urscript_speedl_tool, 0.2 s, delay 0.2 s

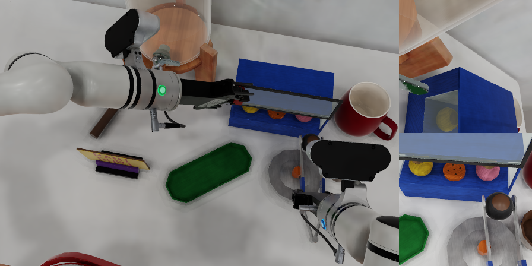R 198 678 170, 4 91 41, 100 -1 -8, 39. L 63 585 313, 78 58 23, 62 -78 -12, 15. Camera 754, 0 92 39, 100 0 0

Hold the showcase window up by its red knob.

speedl(in_tool([-0.025, 0.067, 0.008, -0.02, 0.14, 0.05]), a=5) # right
rq_move(113) # right
speedl(in_tool([0.000, 0.000, 0.000, 0.00, 0.00, 0.00]), a=5) # left
rq_move(226) # left
